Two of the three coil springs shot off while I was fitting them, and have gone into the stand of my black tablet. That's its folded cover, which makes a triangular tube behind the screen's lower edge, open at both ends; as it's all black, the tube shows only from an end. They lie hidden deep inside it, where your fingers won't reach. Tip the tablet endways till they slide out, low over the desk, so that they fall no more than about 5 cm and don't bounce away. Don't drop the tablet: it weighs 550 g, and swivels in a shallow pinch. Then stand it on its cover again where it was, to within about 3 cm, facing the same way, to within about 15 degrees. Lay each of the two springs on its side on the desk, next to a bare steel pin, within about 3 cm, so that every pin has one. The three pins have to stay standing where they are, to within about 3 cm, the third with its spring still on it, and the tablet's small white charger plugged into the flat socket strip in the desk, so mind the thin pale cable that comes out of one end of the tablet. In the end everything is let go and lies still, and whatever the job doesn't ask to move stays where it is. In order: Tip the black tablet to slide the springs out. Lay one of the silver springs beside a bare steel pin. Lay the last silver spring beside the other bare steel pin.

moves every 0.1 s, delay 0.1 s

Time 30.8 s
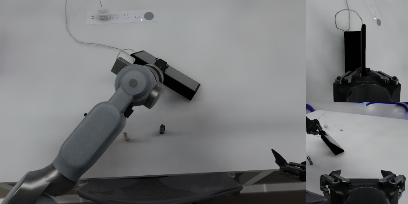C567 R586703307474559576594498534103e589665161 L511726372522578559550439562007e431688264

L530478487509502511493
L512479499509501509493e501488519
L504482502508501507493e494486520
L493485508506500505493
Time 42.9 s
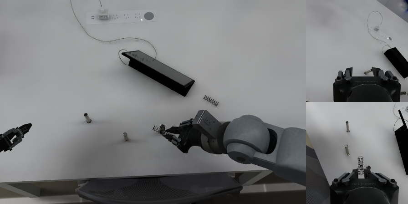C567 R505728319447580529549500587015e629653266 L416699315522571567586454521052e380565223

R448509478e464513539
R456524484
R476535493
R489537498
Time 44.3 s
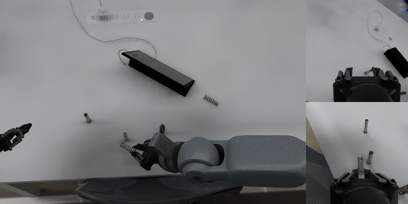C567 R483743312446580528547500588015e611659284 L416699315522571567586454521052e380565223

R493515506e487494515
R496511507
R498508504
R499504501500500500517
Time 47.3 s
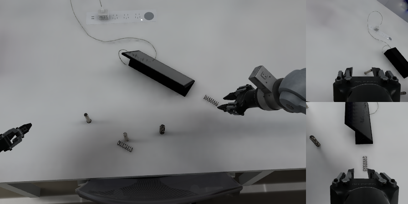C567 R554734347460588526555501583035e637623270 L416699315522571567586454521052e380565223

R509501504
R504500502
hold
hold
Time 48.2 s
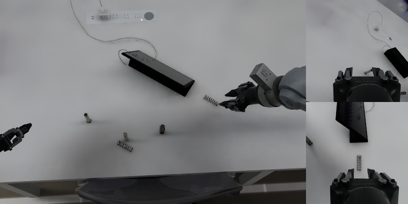C567 R554740351460588527556500583035e635625273 L416699315522571567586454521052e380565223

R491524505
R494517503
R496511502
R498506500500501500465
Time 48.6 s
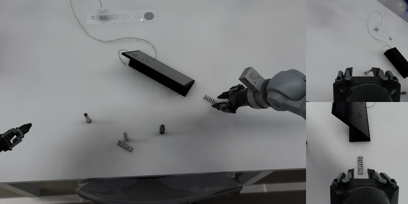C567 R551747353461588526556500583035e631629278 L416699315522571567586454521052e380565223

R500503499500501500465
R499501498499500500477e498496503
R499500499499500500486e498496503
R499500500500499499486
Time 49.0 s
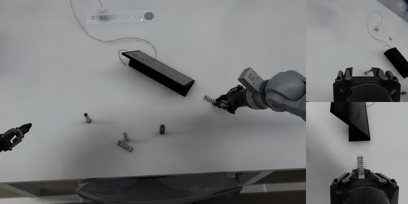C567 R551748353461588526556500583015e630629279 L416699315522571567586454521052e380565223

R500500500500500500486
R501490499
R502481498
R494462492
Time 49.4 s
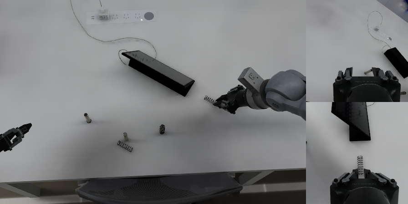C567 R551747353461589526556500583015e631628278 L416699315522571567586454521052e380565223

R485450486
R464459477
R449474471
R438486468
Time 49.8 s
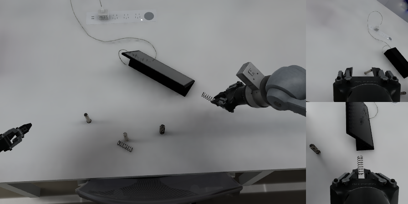C567 R544732347462589527558500582015e633624275 L416699315522571567586454521052e380565223

R434490473
R433493481
R432495486e464507540
R432497492e457506543
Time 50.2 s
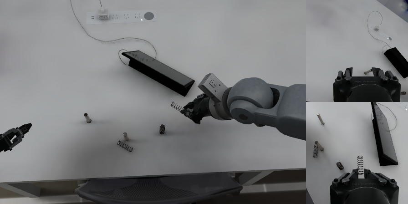C567 R518728338462588527558500582015e625628285 L416699315522571567586454521052e380565223

R434498496
R435499502
R435501503
R435501503
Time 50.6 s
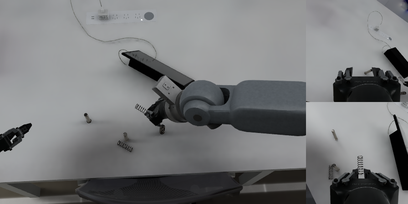C567 R491728337461588526557500582015e606632300 L416699315522571567586454521052e380565223

R435501503e439503527
R440508504e440501522
R447515508
R469528507
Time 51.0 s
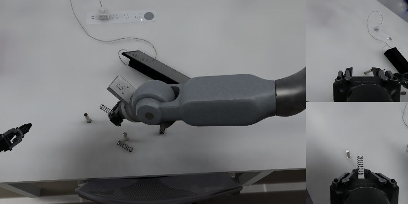C567 R465729337460588526556501583015e583635309 L416699315522571567586454521052e380565223

R486536504
R498531504e484500503
R499520502e486493504
R501507504
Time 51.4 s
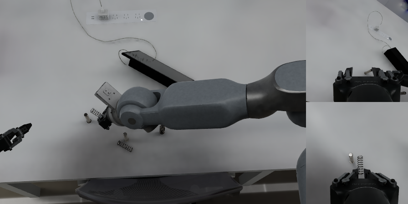C567 R459741338460588526556501583015e573639311 L416699315522571567586454521052e380565223

R502503503
hold
hold
hold
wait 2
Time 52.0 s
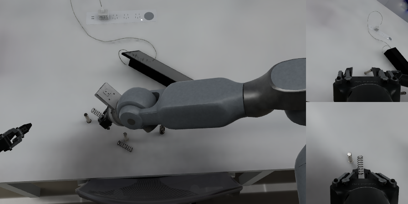C567 R459742339461588526556501583015e571638311 L416699315522571567586454521052e380565223

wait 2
R498504500
R496508500
R494513500
R493516500
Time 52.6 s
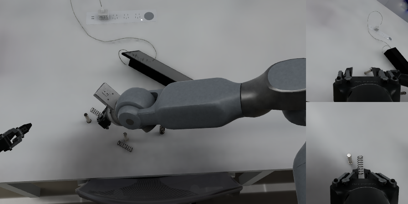C567 R458744340461588526556500583015e570639311 L416699315522571567586454521052e380565223

R495513500e489502500
R497509499e492499501
R500504500500500499517
R500501501500500500517
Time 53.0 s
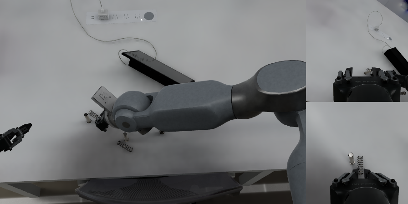C567 R456748339461588526556500583016e566640311 L416699315522571567586454521052e380565223

R500500501500500500514
R501500500500500500505
hold
hold
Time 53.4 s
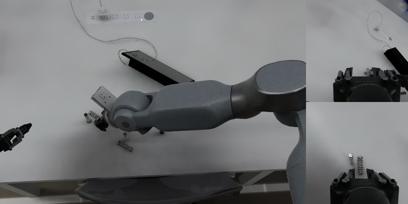C567 R456748340461588526556501583031e566640311 L416699315522571567586454521052e380565223

hold
R502493499
R504486499
R505468497
R507454494
R507449493501499501510
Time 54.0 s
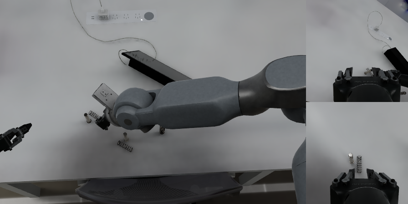C567 R458740338462589526557500582031e570636312 L416699315522571567586454521052e380565223

R509452491501499501510
R509461491500499500528
R509468491500499500523e511470501
R506479494500500501523e505472502
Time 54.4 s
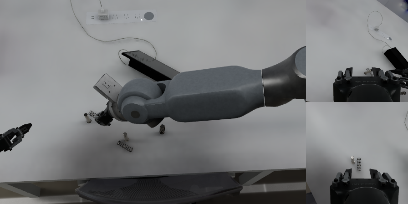C567 R462723335461589526556500583052e577626313 L416699315522571567586454521052e380565223

R506487497501500500512
R504496497500500500507
R501499499
Re498496501
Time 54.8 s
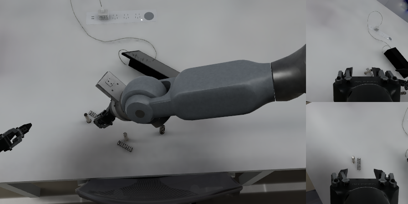C567 R464718334461588526556500583069e579619313 L416699315522571567586454521052e380565223

Re498496501
hold
hold
hold
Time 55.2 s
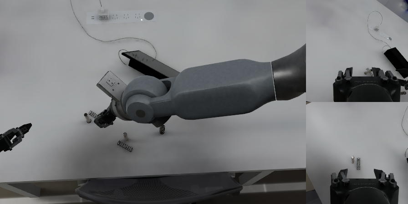C567 R464718334461588526556500583070e579618313 L416699315522571567586454521052e380565223

hold
hold
hold
hold
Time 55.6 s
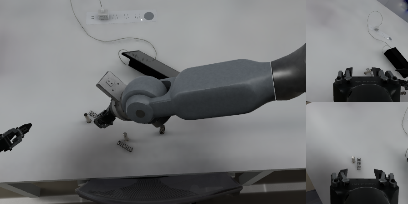C567 R464718334461588526556500583070e579618313 L416699315522571567586454521052e380565223

hold
hold
hold
hold
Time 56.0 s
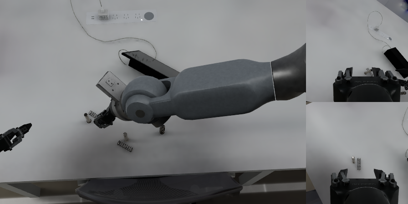C567 R464718334461588526556500583070e579618313 L416699315522571567586454521052e380565223

hold
hold
hold
hold
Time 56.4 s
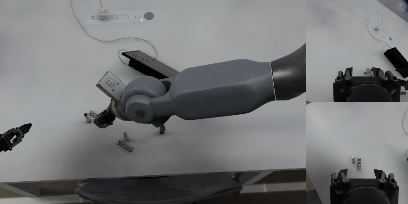C567 R464718334461588526556500583070e579618313 L416699315522571567586454521052e380565223

done
